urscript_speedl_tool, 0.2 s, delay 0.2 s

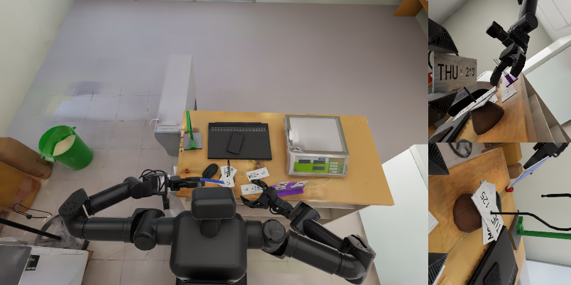R 158 1208 381, -73 39 56, 60 -1 80, 100. L -60 1114 384, 99 12 10, -16 79 59, 55. Camera 1255, 0 88 48, 100 0 0

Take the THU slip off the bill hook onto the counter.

speedl(in_tool([0.095, 0.075, -0.104, 0.87, -0.82, -0.80]), a=5) # right
rq_move(67) # right
speedl(in_tool([-0.004, 0.015, -0.043, -0.11, 0.08, -1.44]), a=5) # left
rq_move(145) # left
